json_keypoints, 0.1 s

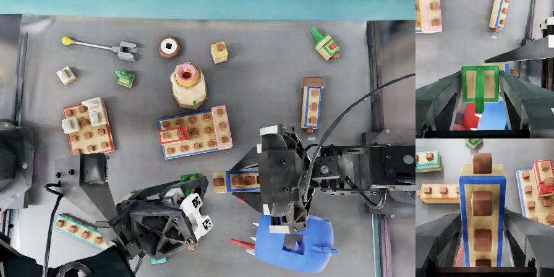R -22 -79 221, -9 71 -70, 100 8 -5, 31. L -29 2 282, 52 -52 -68, 11 -74 66, 30. Camera -13 -23 721, 12 0 -99, 2 -100 0
{"right": {"points": [-10.5, -163.9, 304.5, -47.0, -80.9, 221.8, 3.7, -76.5, 219.5]}, "left": {"points": [-91.2, 64.5, 362.9, -25.9, -16.6, 298.1, -31.7, 20.8, 264.9]}}

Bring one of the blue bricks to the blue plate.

{"right": {"points": [-13.9, -152.9, 303.0, -35.9, -65.8, 222.9, -16.0, -63.9, 222.0]}, "left": {"points": [-91.2, 64.5, 363.0, -27.7, -5.4, 288.2, -30.0, 9.5, 275.0]}}
